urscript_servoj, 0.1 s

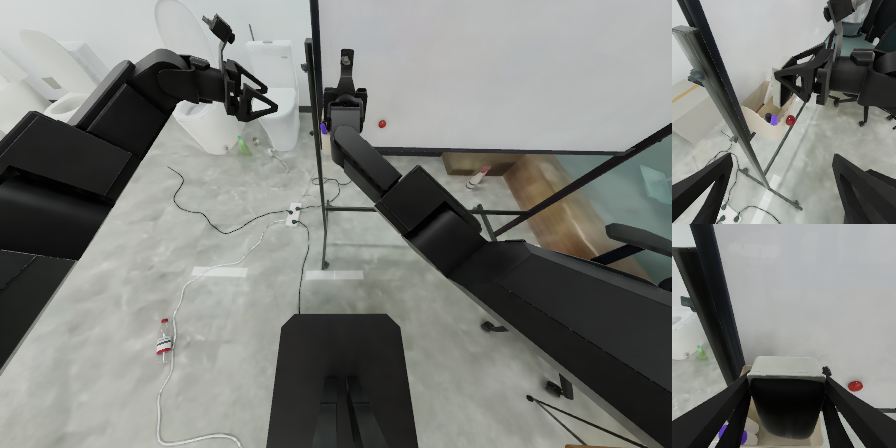R joints -46 -5 44 -68 -14 -44 30, 773 0 1069, 99 -3 -17, -3 -100 -1, 54. L joints 57 -38 -41 64 69 -52 -42, 692 185 1104, 39 -82 -42, -90 -43 -1, 85. Torso joints 40. Base. Camera 218 26 1337, 50 0 -87, 0 -100 0
servoj([-0.7992, -0.0882, 0.7685, -1.1814, -0.2389, -0.7732, 0.5254]) # right
rq_move(117) # right
servoj([0.9981, -0.6648, -0.7124, 1.1163, 1.1963, -0.9114, -0.7359]) # left
rq_move(38) # left
set_torso([0.040])
set_base([0.000, 0.000, 0.0000])

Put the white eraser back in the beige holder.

servoj([-0.7992, -0.0882, 0.7557, -1.1412, -0.2579, -0.7574, 0.4771]) # right
rq_move(133) # right
rq_move(39) # left
set_base([0.000, 0.000, 0.0001])
